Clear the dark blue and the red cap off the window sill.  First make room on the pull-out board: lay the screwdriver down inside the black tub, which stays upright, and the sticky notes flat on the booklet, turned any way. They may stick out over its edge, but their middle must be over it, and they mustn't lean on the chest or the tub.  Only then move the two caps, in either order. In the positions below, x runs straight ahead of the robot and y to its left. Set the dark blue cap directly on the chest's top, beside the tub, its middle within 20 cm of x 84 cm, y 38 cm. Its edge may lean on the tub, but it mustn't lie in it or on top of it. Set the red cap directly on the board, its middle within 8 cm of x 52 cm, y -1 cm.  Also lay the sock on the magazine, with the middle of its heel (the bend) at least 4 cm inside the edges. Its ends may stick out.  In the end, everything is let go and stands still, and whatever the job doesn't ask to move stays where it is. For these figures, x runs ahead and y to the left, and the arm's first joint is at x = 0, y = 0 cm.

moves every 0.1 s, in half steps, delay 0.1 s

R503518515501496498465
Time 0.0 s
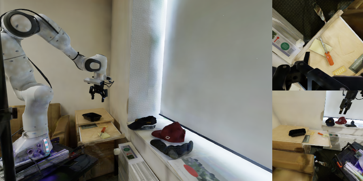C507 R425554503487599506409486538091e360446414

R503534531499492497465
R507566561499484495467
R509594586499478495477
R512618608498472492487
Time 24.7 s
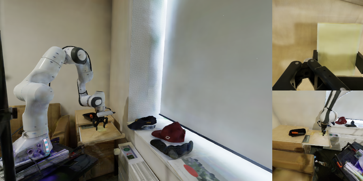C507 R416627544500600500419500441067e388470482

R352518607501524503490
R361522614501524503490
R375526615500524500490
R383530613500524500490
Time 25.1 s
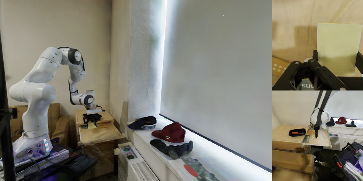C507 R392626557500600500415500448067e375471487

R410532594500520500490
R430532578499518502490
R466530552499512502490
R492528534501510503490
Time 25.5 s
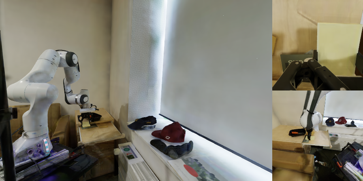C507 R376627569501600500411501454067e366475492

R505524524501508503490
R507522516501508503490
R503520515501506503490
R498518515500506504490
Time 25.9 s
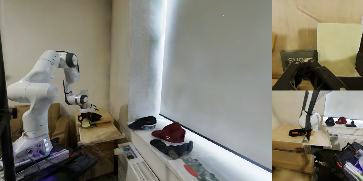C507 R376628571501600500410501456067e365477494

R499518513
R499514511
R499508506
hold
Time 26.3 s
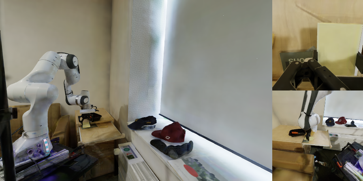C507 R376630572500600500409500458067e365479495

hold
R497496498
R498496496
R498496496
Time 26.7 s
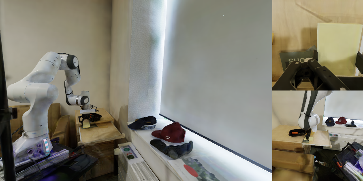C507 R376631573500600500409499459067e366480496

R500496496
R500496496
R500496496
R500496496
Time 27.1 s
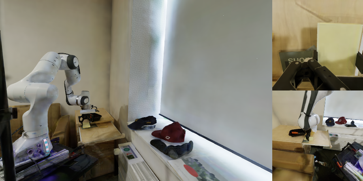C507 R376631573499600500409499458067e366480496

R499496497
R496510502
R494524510
R493532512
R496542516
R496542519
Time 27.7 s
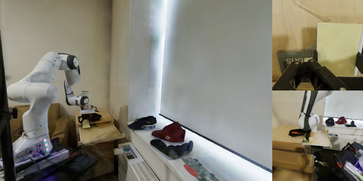C507 R375632573499600499409499458067e366481496

R498540520
R501532519
R501524519
R502518517
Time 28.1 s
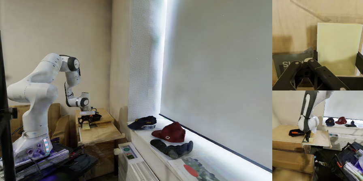C507 R374636573499600498410498457067e366483498

R502514517
R501514514
R501514514
R502514513
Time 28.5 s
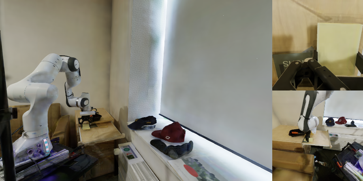C507 R374636574499600499410498457067e366484498

R501510510
R501506507
R500502504
hold
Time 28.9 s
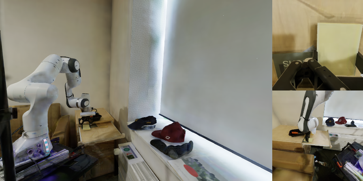C507 R374638575499600499410499457067e366486499

hold
hold
hold
hold
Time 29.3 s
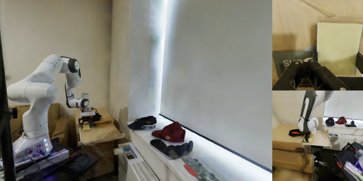C507 R374638575499600500409499458067e366486499

hold
R502498497
R504498498
R504498498
R504498498501500498517
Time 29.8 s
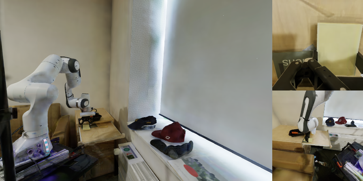C507 R374638575499600500409499458067e366486499

R502496497501500498517
R502496497501500498517
R500496496500500500511
R501472494
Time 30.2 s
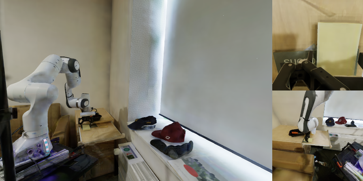C507 R374638576500600500409500458083e366486499

R502446492
R525424473501506498500
R544410451502514497500
R579420414505526496500
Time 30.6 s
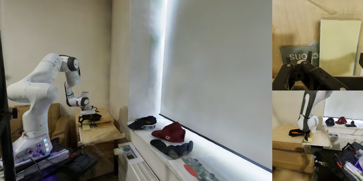C507 R376632576500600502409501459084e366482497

R605434387508534493500
R623450370513540494500
R629458362516542493500
R627460361516544493500
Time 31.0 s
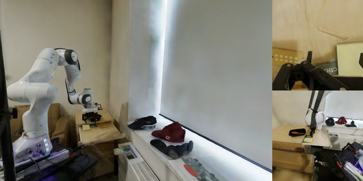C507 R393623564506600507403507476084e368472489

R625458364516544493500
R623456370517544494500
R621456376517544494500
R623456377517544494500
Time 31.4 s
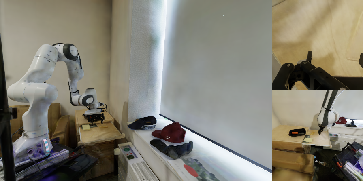C507 R415619545514598513401514500084e374465481

R624458379517542494500
R625458382517542494500
R626458383517542494500
R624458387518542492500
